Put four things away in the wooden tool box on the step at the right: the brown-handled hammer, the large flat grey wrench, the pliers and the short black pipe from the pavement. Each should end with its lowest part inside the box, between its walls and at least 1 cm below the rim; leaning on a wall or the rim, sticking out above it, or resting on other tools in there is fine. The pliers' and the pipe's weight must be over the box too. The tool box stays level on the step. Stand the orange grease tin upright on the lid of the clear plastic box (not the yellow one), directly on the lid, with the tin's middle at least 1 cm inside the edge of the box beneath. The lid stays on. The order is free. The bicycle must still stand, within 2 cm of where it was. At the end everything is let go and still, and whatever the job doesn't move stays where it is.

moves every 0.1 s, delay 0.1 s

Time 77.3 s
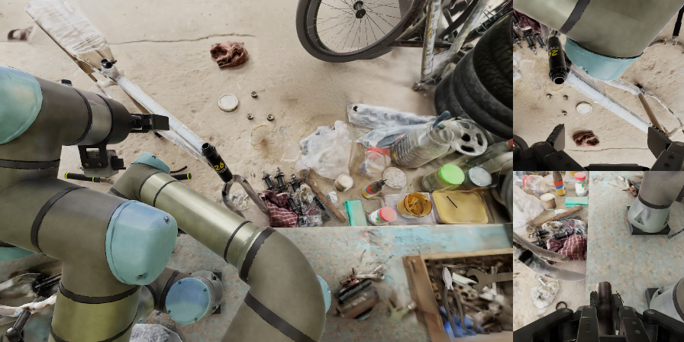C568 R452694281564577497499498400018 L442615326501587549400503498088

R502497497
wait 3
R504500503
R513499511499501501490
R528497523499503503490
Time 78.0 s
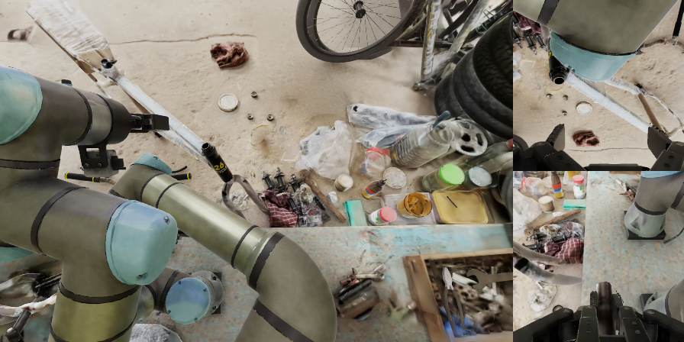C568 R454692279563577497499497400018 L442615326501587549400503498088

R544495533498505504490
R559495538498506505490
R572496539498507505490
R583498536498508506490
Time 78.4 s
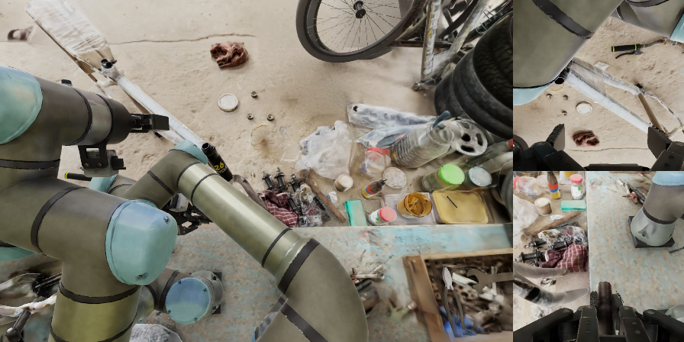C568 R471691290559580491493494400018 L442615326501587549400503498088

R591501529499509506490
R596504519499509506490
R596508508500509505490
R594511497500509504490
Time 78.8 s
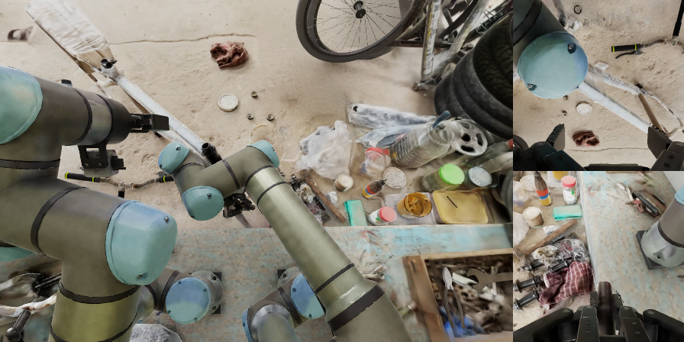C568 R504691299552584484482492402018 L442615326501587549400503498088

R587515488501509503490
R580518480501509503490
R569520475501508502490
R558520472501507501490
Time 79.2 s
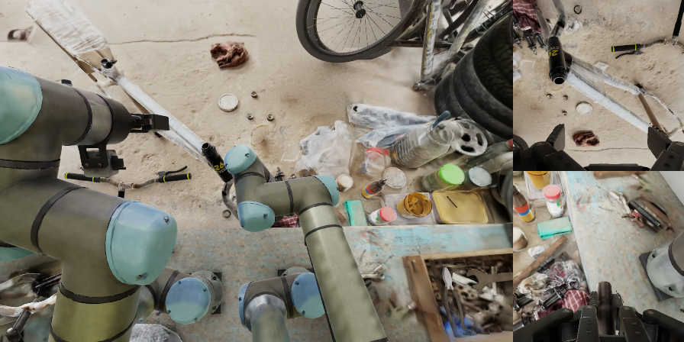C568 R535697294546586479472492404018 L442615326501587549400503498088

R546519472501506500490
R536517476501506500490
R525514481500505500490
R515509489
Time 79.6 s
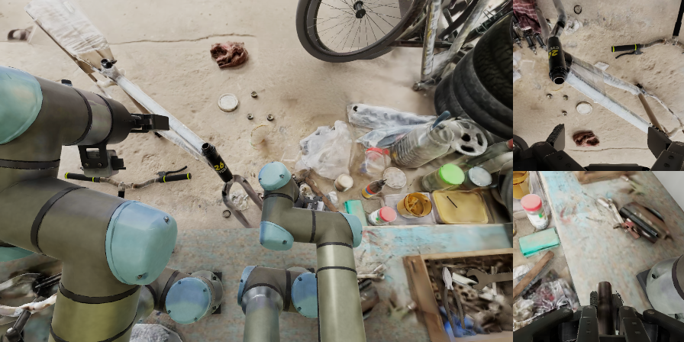C568 R551703284543587476464493407018 L442615326501587549400503498088

R506504495
R502501499
hold
hold
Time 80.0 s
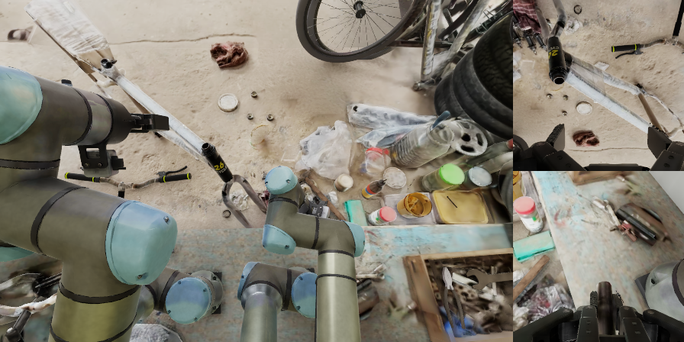C568 R553705282543587475463492408018 L442615326501587549400503498088

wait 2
R503499503
R510498510501501499490
R522496521502503499490
R537495532502505498490
R553493538502507498490
R569493539502508497490
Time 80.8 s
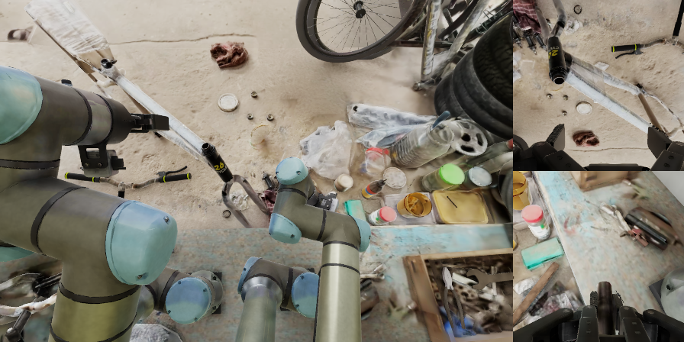C568 R563704290544587475459495409018 L442615326501587549400503498088

R585493537503509496490
R601495530502509495490
R615497518501511494490
R626499501499512493490
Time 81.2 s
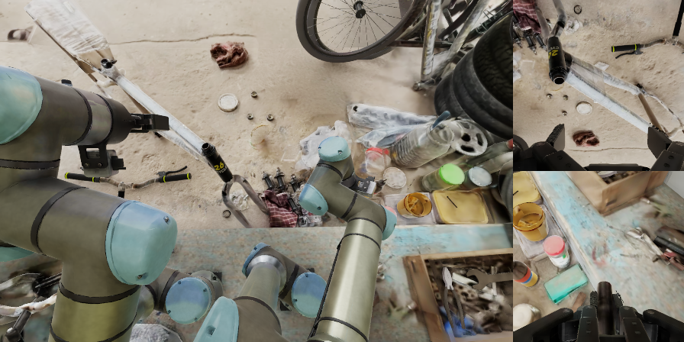C568 R595702302545585473449500414018 L442615326501587549400503498088

R632502482498513493490
R633505462496513493490
R629508443495513493490
R620511427494514493490
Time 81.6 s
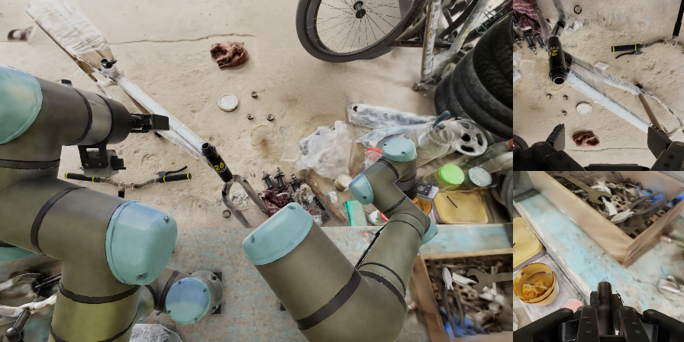C568 R642703293547580463435503424018 L442615326501587549400503498088

R607513414494514494490
R592514406493513495490
R575514405493512496490
R558514411493511497490
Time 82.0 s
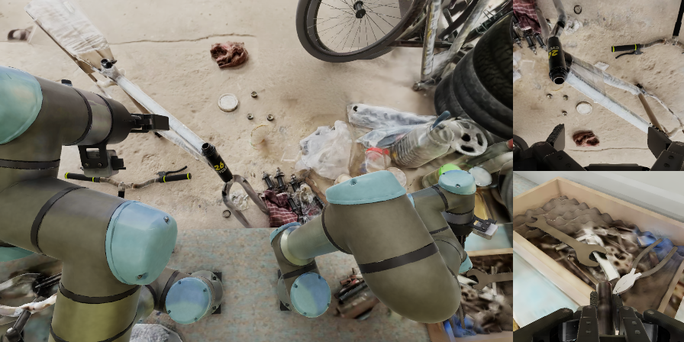C568 R679707262546573448424502435018 L442615326501587549400503498088

R542513422494509497490
R528510440495507498490
R515506463497504499490
R507502484
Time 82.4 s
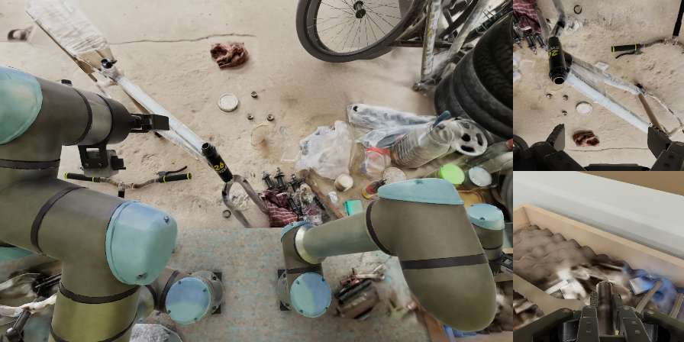C568 R693711235542567439417500444018 L442615326501587549400503498088

R502501496
hold
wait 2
R501506500
R501512500
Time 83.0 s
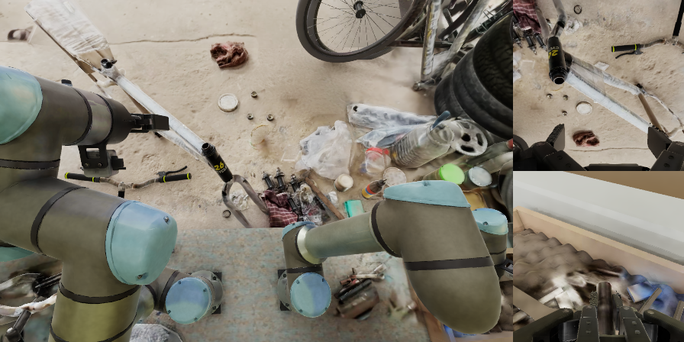C568 R694712233541567438417500445018 L442615326501587549400503498088

R500517500
R499516500
R499515500
R499513500
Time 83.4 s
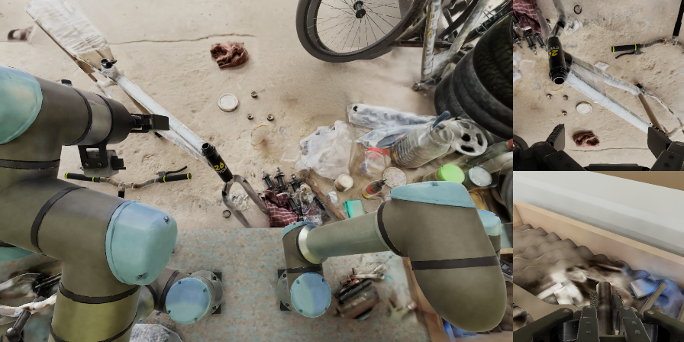C568 R695717233541567438417500445018 L442615326501587549400503498088

R499511500
R499510500
R499509500
R499509500
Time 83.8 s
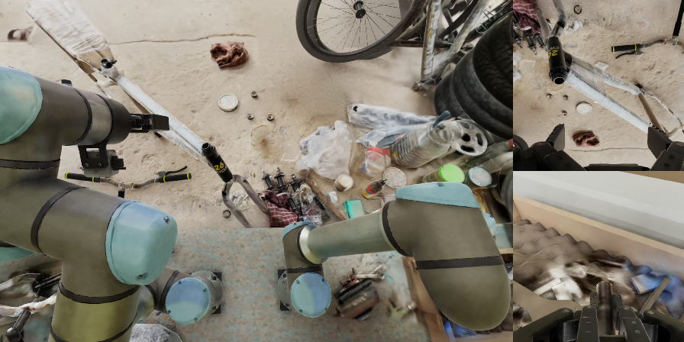C568 R695720233541567438417500445018 L442615326501587549400503498088

R499508500
R499508500
R499508500
R499507500
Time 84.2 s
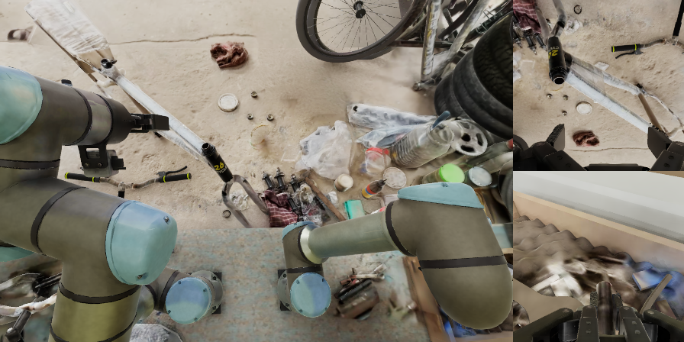C568 R695723233541567438417500445018 L442615326501587549400503498088

R499506500
R499505500
R499505500
R499505500
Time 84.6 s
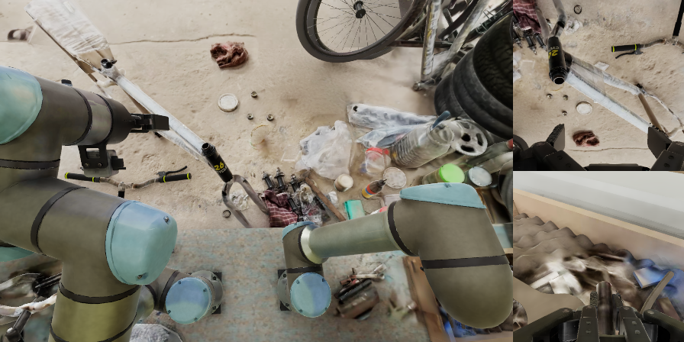C568 R695725233541567438417500445018 L442615326501587549400503498088

R499504500
R499504500
R499504500
R499504500
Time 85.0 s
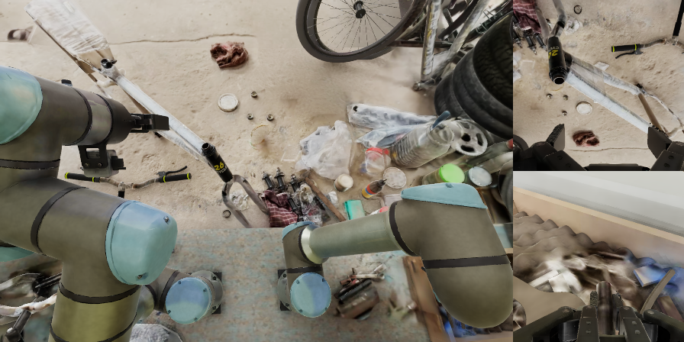C568 R695726233541567438417500445018 L442615326501587549400503498088

R499504500
R499504500
R499504500
R499504500
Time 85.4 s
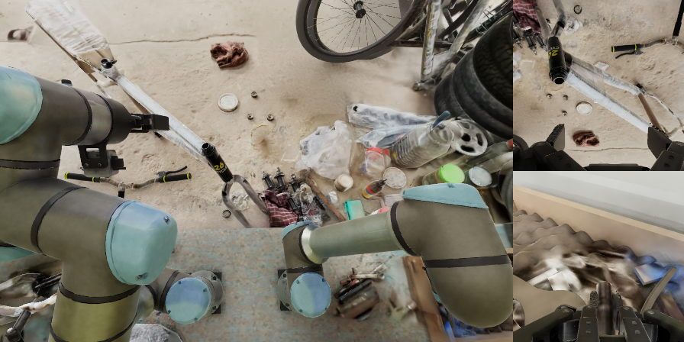C568 R695727233541567438417500445018 L442615326501587549400503498088

R499504500
R499504500
R499503500
R499502500
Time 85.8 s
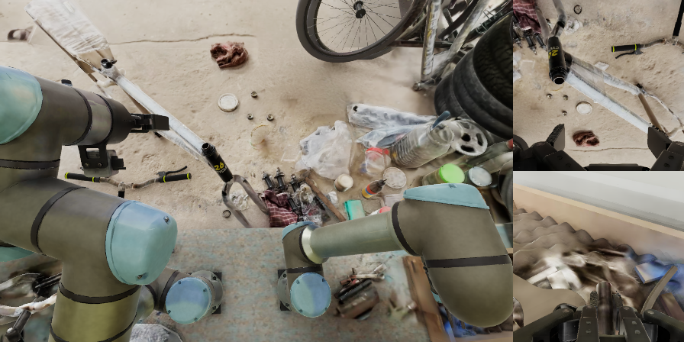C568 R695728233541567438417500445018 L442615326501587549400503498088

hold
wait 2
R500500500500500500523
R500500500500500500523
R500499500500500500523
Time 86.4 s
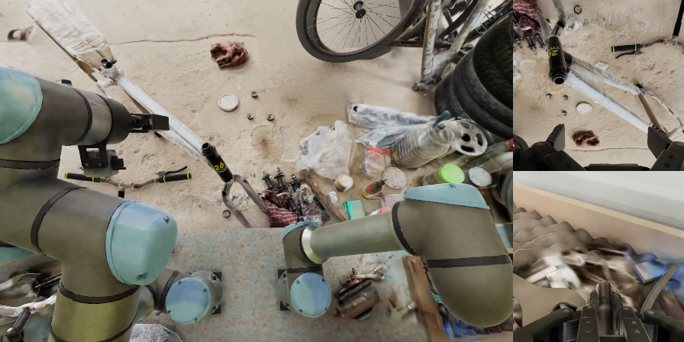C568 R695728233541567438417500445022 L442615326501587549400503498088

R500498500500500500516
R500492500
R500486500
R500481500
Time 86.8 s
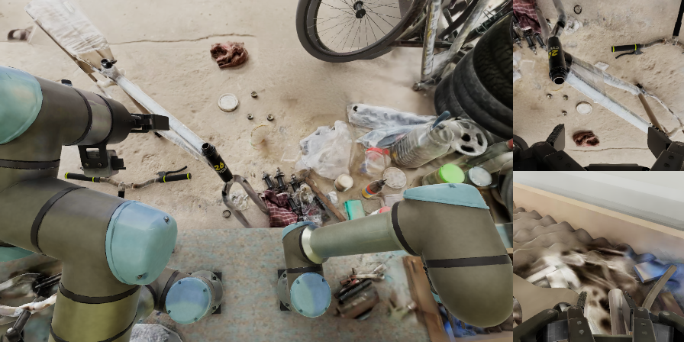C568 R694727233541567438417500445042 L442615326501587549400503498088

R501481500
R501481500
R501485500
R501485500
